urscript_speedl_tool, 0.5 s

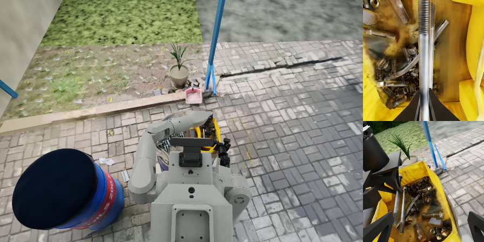R 305 1306 586, 3 36 93, 95 28 -14, 89. L 214 1380 728, 0 100 0, -100 0 2, 9. Camera 1460, 0 86 50, 100 -1 0

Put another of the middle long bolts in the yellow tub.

speedl(in_tool([0.000, 0.000, 0.000, 0.00, 0.00, 0.00]), a=5) # right
rq_move(3) # right
speedl(in_tool([-0.001, 0.003, 0.050, 0.00, -0.01, 0.00]), a=5) # left
rq_move(255) # left
